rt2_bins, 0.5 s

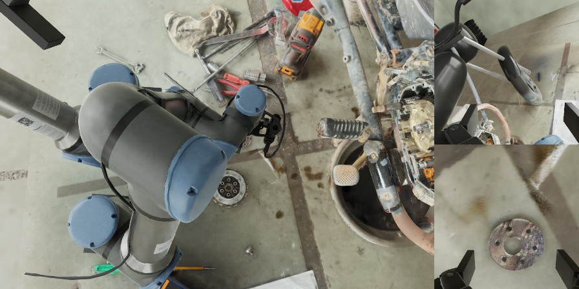R 334 138 34, -1 -1 -100, -26 -97 1, 82. L 141 -100 950, 76 -54 -36, -65 -57 -51, 88. Camera 280 -185 1193, -2 24 -97, 100 7 0

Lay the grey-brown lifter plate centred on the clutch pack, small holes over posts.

0 128 127 119 128 128 128 16 128 128 128 128 128 128 0
